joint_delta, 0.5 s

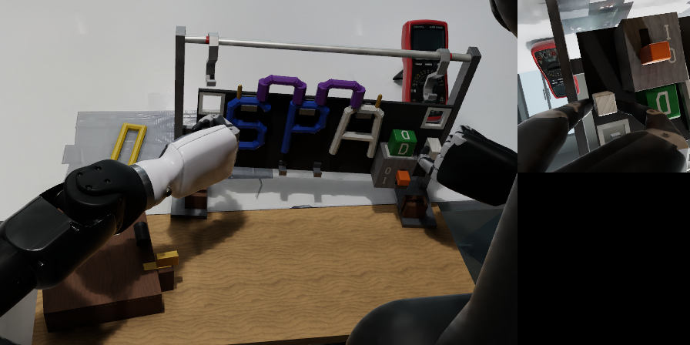R joints -30 -49 30 -1 -110 -8 -29, 503 -202 136, 93 12 -35, -5 98 20, 19, tips -6 90 168, -6 135 176, -16 96 119, -34 97 119, -51 98 109. L joints -47 45 -47 -1 123 -8 19, 538 124 139, 98 -10 -20, -10 -100 -1, 17, tips -13 98 169, -14 141 176, 1 103 122, 22 107 121, 38 110 118. Camera -115 202 719, 70 -17 -70, -14 -98 10

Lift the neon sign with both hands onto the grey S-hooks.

R469489532522522530490481 L479501497517493503505483i500500500
